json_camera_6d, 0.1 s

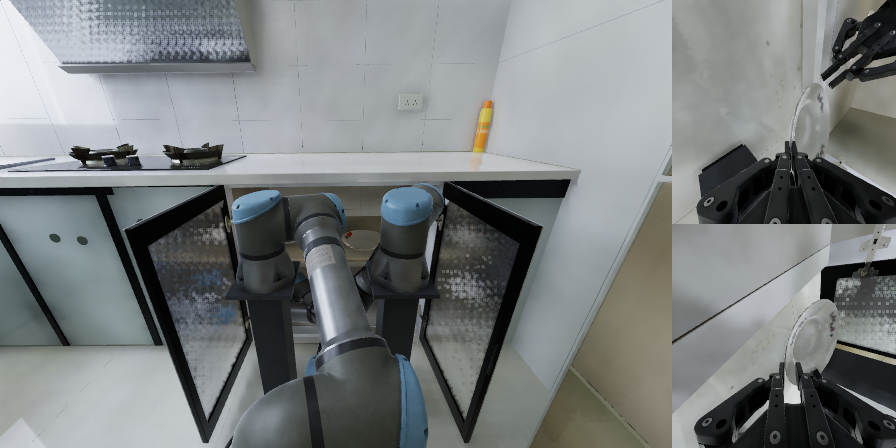R 12 472 1035, 64 70 -31, 52 -69 -50, 20. L 80 512 897, 39 39 83, 8 -91 40, 4. Camera 146, -1 -93 -38
{"right": {"position": [0.012, 0.472, 1.035], "rotation": [0.565, -0.163, 0.809, 0.516, -0.694, -0.501], "gripper": 0.020}, "left": {"position": [0.080, 0.512, 0.897], "rotation": [-0.916, 0.093, 0.391, 0.077, -0.914, 0.398], "gripper": 0.004}}

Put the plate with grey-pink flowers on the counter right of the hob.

{"right": {"position": [0.012, 0.472, 1.035], "rotation": [0.565, -0.163, 0.809, 0.517, -0.694, -0.501], "gripper": 0.020}, "left": {"position": [0.089, 0.501, 0.893], "rotation": [-0.903, 0.311, 0.296, -0.137, -0.862, 0.488], "gripper": 0.000}}
